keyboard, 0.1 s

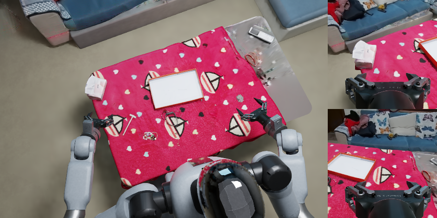R 403 1241 318, -39 58 71, 86 -3 50, 102. L -325 1298 280, 6 73 68, 99 2 -11, 102. Camera 1479, 0 97 23, 100 0 0

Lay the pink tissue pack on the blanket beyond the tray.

L> a10 f10 w23 k2 e1
